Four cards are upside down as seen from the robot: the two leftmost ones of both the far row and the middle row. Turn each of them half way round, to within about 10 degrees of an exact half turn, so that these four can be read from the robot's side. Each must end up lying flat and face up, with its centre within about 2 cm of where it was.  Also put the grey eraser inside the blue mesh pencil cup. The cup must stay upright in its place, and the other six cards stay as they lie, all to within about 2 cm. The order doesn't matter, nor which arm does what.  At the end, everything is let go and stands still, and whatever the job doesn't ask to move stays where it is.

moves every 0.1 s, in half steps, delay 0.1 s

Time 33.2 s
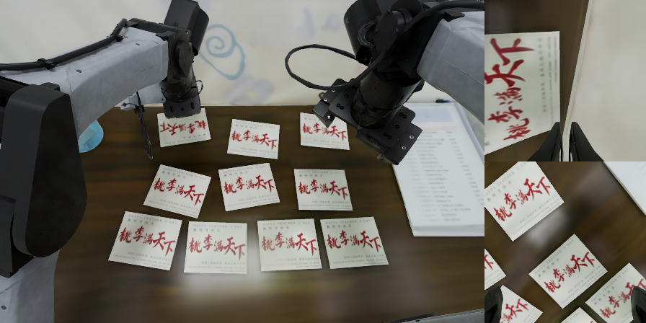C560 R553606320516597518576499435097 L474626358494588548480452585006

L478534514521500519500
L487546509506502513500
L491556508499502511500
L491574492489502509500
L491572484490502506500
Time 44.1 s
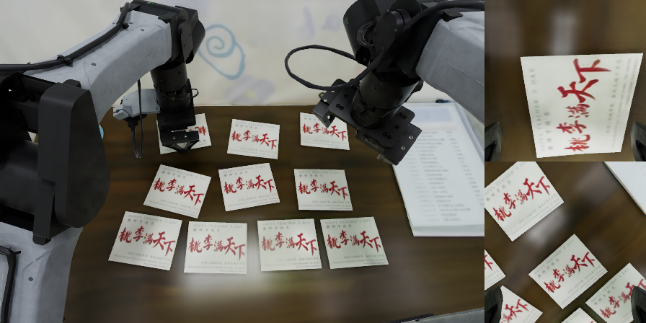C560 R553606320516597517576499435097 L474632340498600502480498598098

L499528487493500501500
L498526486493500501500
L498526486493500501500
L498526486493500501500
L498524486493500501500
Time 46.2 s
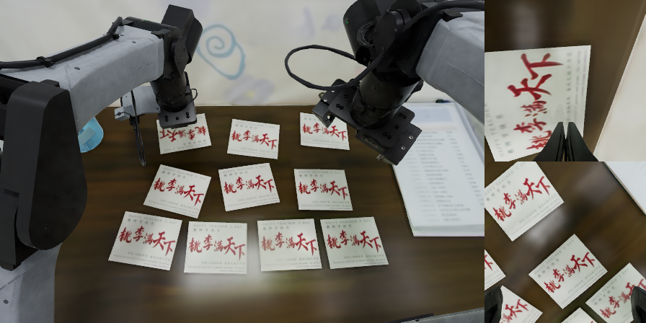C560 R553606320516597517576499435097 L473632349497596529479471593005

L487478543532500515500
L487480540522500513500
L490486535514502509500
L489500530507502508500
L491512523504502507500
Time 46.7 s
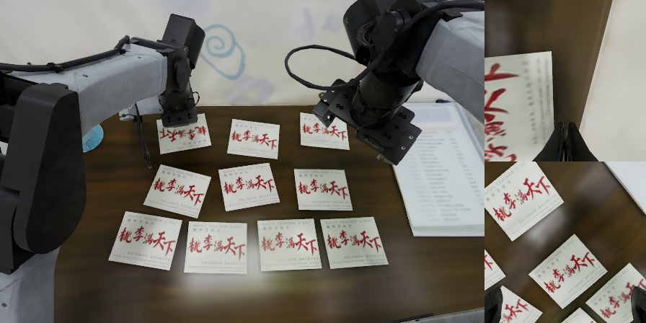C560 R553606320516597517576499435097 L472635355492591542479458588005

L494510521505504506500
L496496520508504506500
L495502512505504506500
L492504507504502507500
L491510502502502506500
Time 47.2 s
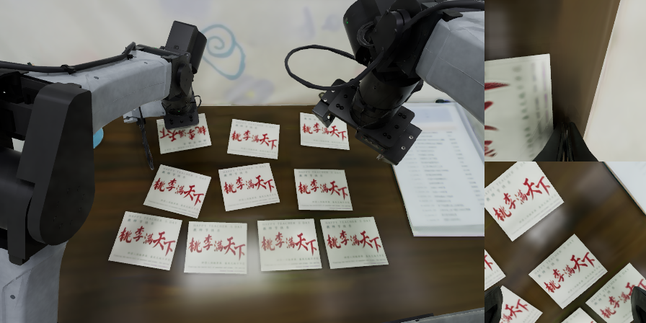C560 R553606320516597517576499435097 L472638357492590543480456588005

L493506498500502506500
L496504495495502504500
L498504486490502504500
L499504480486504502500
L503506473482502500500
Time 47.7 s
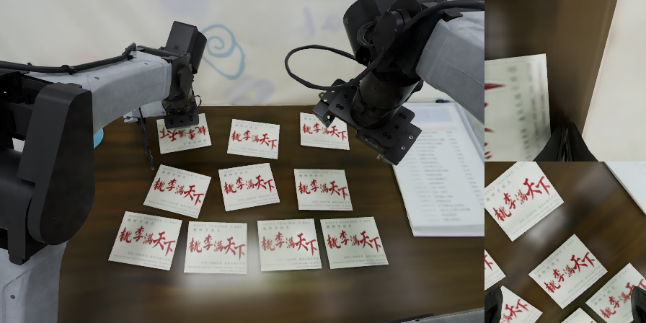C560 R553606320516597517576499435097 L472638357491590543480457588004

L506506471480502499500
L506504476485502498500
L505504485490502498500
L505502490493502498500
L505502490493502498500
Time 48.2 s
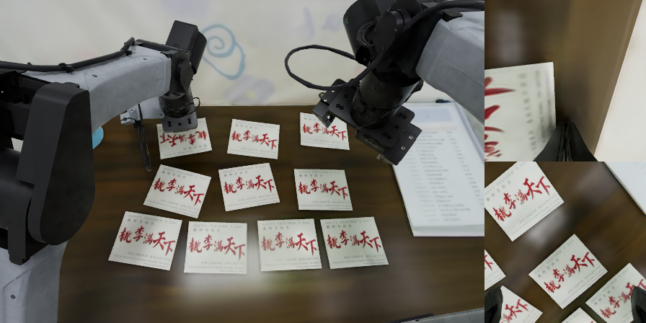C560 R553606320516597517576499435097 L472638353491593535480464591004

L507492499496502498500
L509484508500502497500
L510470515
L509458519
L509450519506502498540
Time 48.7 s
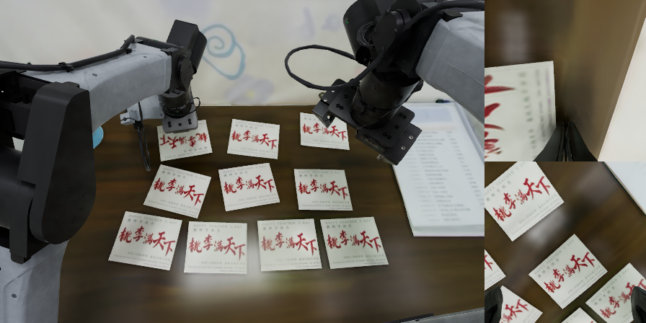C560 R553606320516597517576499435097 L472638352492594532481467592004

L510448521506502498540
L510454499492502497540
L509458486481500493532
L510472462468500491534
L512484444458500489519
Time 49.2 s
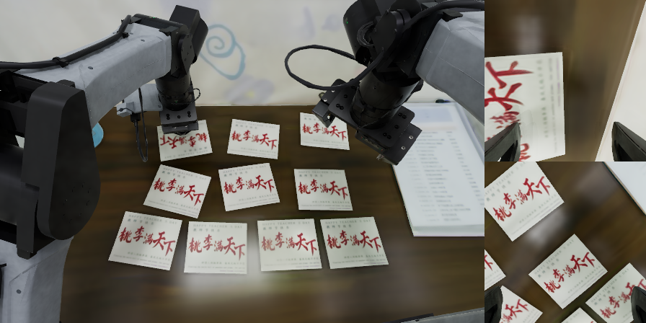C560 R553606320516597517576499435097 L473633348493598520481479596075

L509494450464500489517
L511500467477498488510
L511506488491498489505
L510508502499500493500
L508508512503500495500
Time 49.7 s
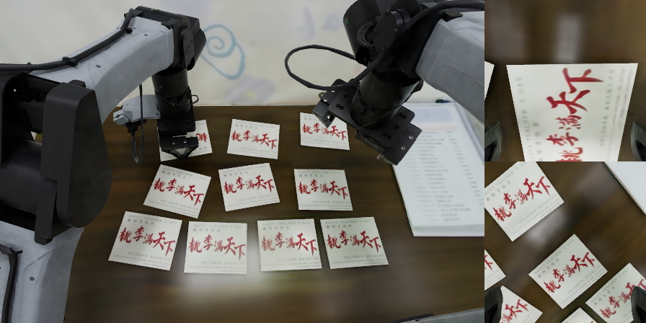C560 R553606320516597517576499435097 L474635338497600498480502598097

L505510512505500496500
L502508509
L500502503
hold
hold
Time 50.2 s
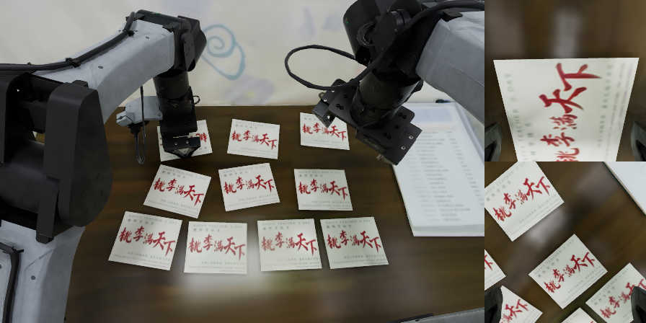C560 R553606320516597517576499435097 L475636339499600499480500598098

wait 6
L500504500
L499508498500504500500
L497512497
L499512496
L498510494498502501500
L498510491
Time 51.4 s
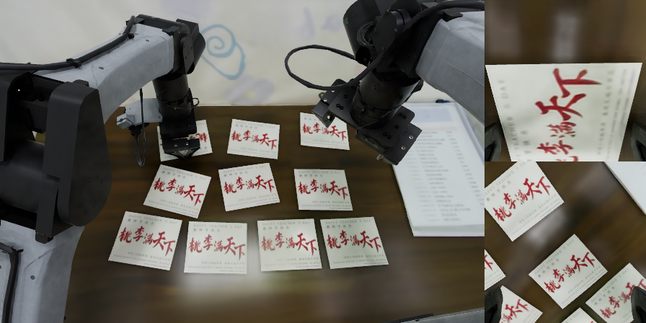C560 R553606320516597517576499435097 L474638339499600500480500598098

L498508491497502503500
L498510489
L498510491
L498510491
L498510491
L499510490
L499510490
L498510491
L496510490
L498510491
L497520484493502504500
L497530479488502505500
L496530480488502505500
L496530480490502504500
L496530483490502504487
L496530480490502504487
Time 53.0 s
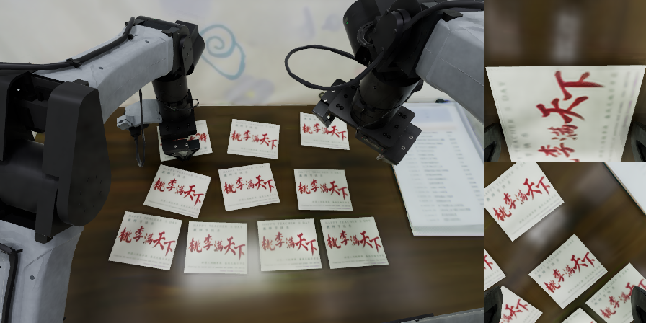C560 R553606320516597517576499435097 L474638339499600499480501598095

L497530481490502504493
L496530480490502504500
L496530480488502505500
L497530479488502505500
L497530481490502504506
L496530483490502504500
L496530483490502504500
L497530481490502504500
L497530481490502504500
L497530481490504504500
L497530481490504504500
L496530480490502504500
L498514489494504502500
L499500498498504501500
L504490510504504499500
L507480523509504498500
L506474522509504498500
L506468522509504498500
L505460515508514501500
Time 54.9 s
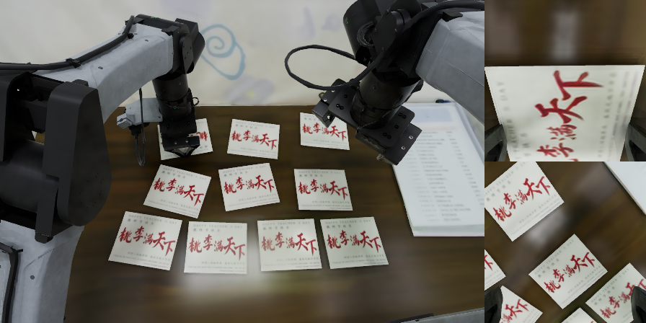C560 R553606320516597517576499435097 L475638340500600501480499598089

L505452515508526501500
L504452505507562505500
L504450502508594506500
L503452497509626508500
L500450497511644509500
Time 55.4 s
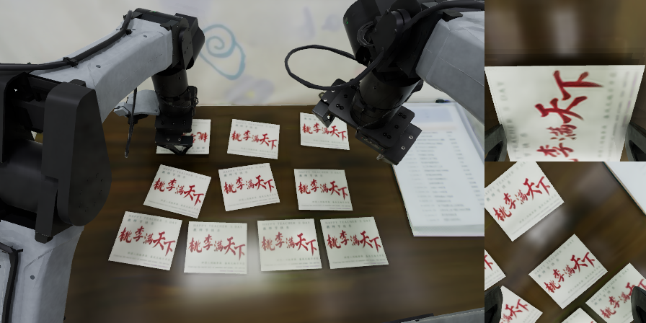C560 R553606320516597517576499435097 L474636340500600501508499600089

L500450500510656512500
L501450507513662512500
L503452513515666514500
L506454516516668515500
L509452519517668517500
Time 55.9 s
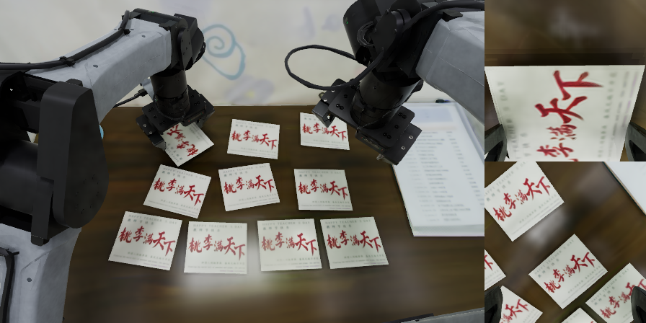C560 R553606320516597517576499435097 L473635340498600502584500555089

L510452518517668520500
L511452519516668521500
L510454521514668522500
L510460523513668524500
L510466526513668524500
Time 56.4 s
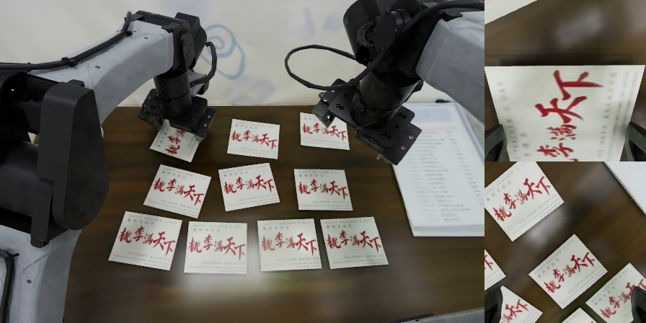C560 R553606320516597517576499435097 L473635343496600508592507461089

L510472526513654524500
L510480526510640523500
L507488518509602519500
L509496513507568515500
L509500508506540510500
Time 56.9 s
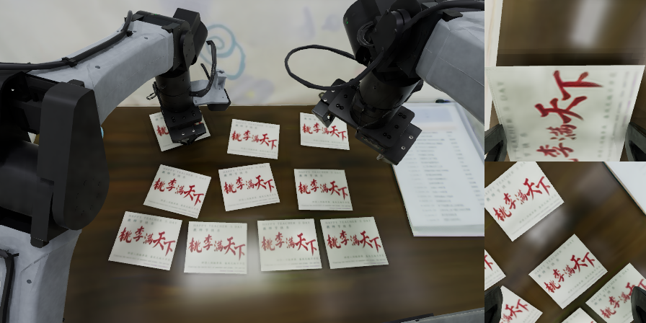C560 R553606320516597517576499435097 L473635348497599516534516407089

L510500505505524506500
L510496502504516505500
L510492499503510503500
L510492499503508503514
L510492499503506503510
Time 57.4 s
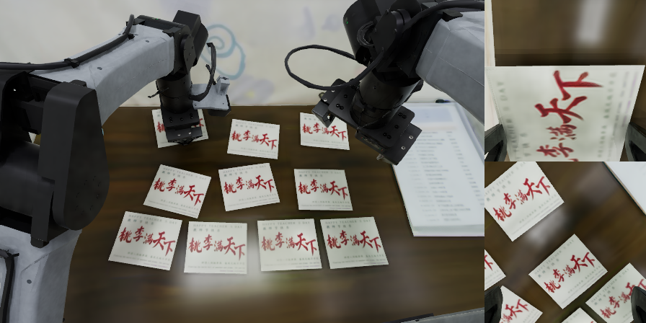C560 R553606320516597517576499435097 L473636349496598518523519405090

L509492498501506502506
L510494494498506501500
L510494494498506501500
L510494496
L512484508504504499500
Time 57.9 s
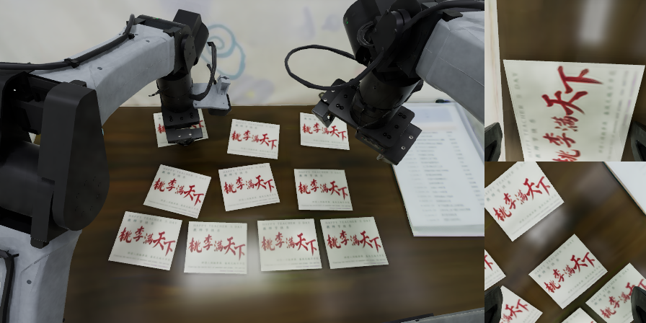C560 R553606320516597517576499435097 L473636350496598519522520404097

L510474518509502498500
L505468524511500498500
L504462526511500498500
L492448509509492498500
L482436494507486496500
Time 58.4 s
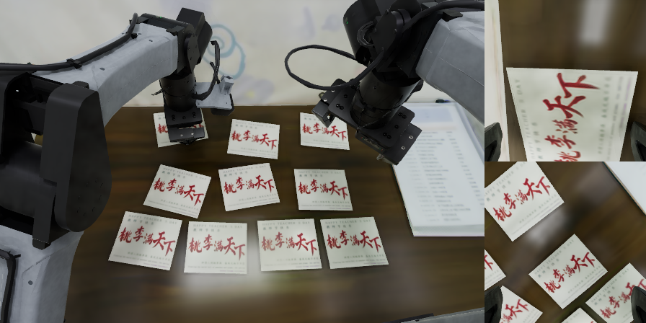C560 R553606320516597517576499435097 L475635350496598520520520404097

L461420465505470488500
L445400439504454480500
L443388417504440468500
L444390408503428458500
L445402397502422456500
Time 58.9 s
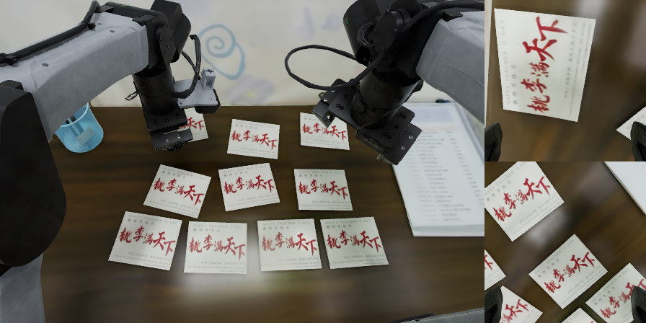C560 R553606320516597517576499435097 L467624337499599517539516409097

L445410394501420459500
L449420404502424466500
L452426414503430470500
L466444437502444477500
L476460454501458483500
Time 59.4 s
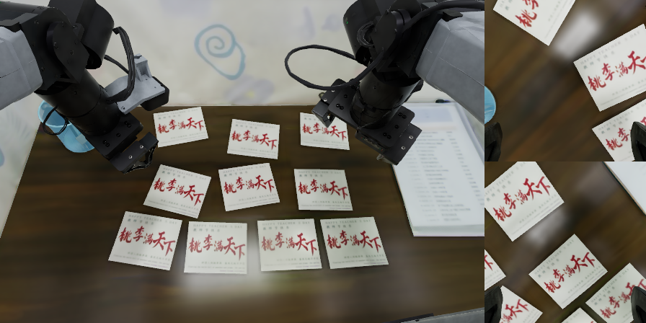C560 R553606320516597517576499435097 L455609317510598520576505435097

L487476476502472487500
L493484485501482492500
L495486494502488493500
L496484495503490495500
L496484495503490495500
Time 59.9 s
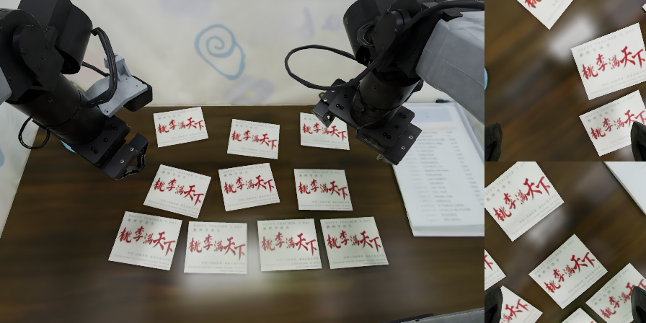C560 R553606320516597517576499435097 L454607313512597520583502444097

L495484494503490495500
L495486497502494496500
L497492497
hold
hold
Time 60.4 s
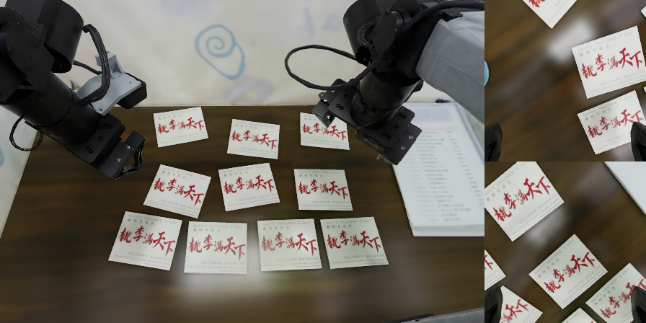C560 R553606320516597517576499435097 L453606312513597521585500447097

hold
hold
hold
hold
hold
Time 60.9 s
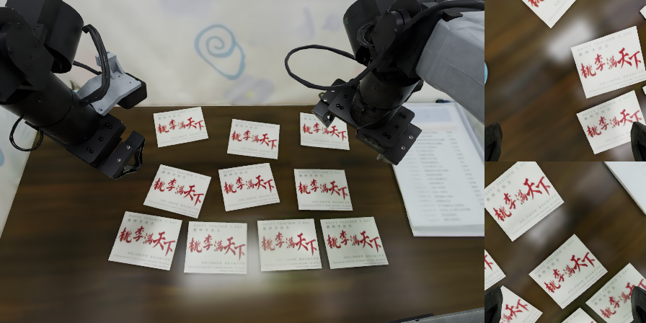C560 R553606320516597517576499435097 L453606312513597521585500447097

hold
hold
hold
hold
hold
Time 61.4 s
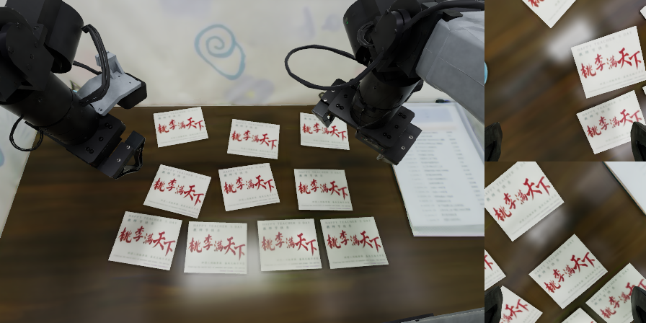C560 R553606320516597517576499435097 L453606312513597521585500447097

hold
hold
hold
hold
hold
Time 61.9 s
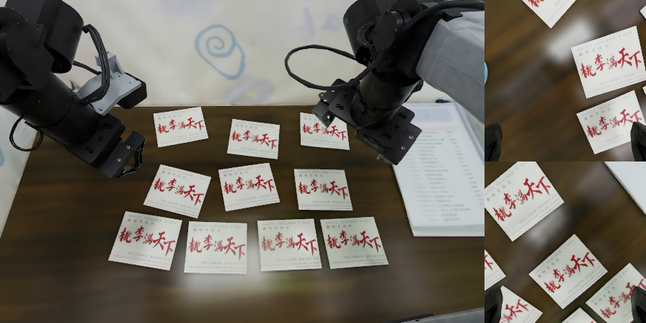C560 R553606320516597517576499435097 L453606312513597521585500447097

done
